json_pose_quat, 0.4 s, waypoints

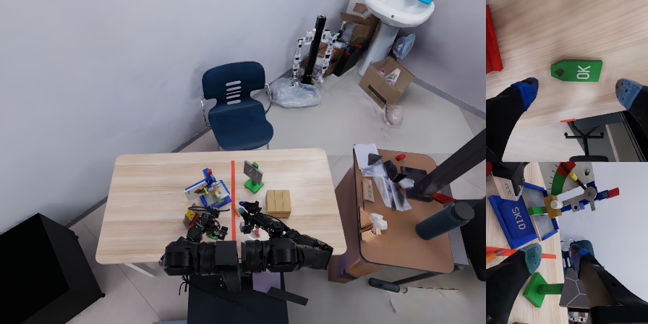R 274 -32 192, 65 73 -19, 40 -12 91, 30. L 199 107 35, 1 -1 -100, -33 -94 0, 86. Camera -178 -35 1368, 50 -1 -87, -3 -100 0
{"right": {"position": [0.274, -0.032, 0.192], "rotation": [0.105, 0.409, 0.656, 0.626], "gripper": 0.030}, "left": {"position": [0.199, 0.107, 0.035], "rotation": [0.002, 0.985, -0.170, 0.003], "gripper": 0.086}}

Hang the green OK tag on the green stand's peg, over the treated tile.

{"left": {"position": [0.198, 0.109, 0.010], "rotation": [-0.002, 0.985, -0.173, -0.002], "gripper": 0.045}}
